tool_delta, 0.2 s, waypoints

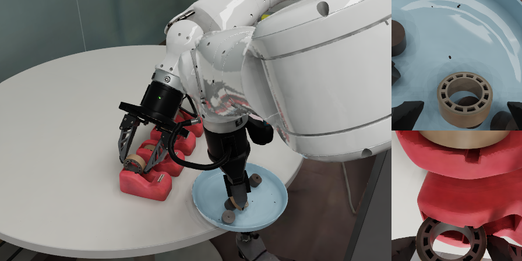R -122 504 618, -41 75 -52, 90 26 -34, 41. L 76 520 549, 17 98 2, 11 0 -99, 56. Camera 562, 0 57 82, 100 0 0

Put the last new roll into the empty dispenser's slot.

R502501502500500500459 L500500509500500500499
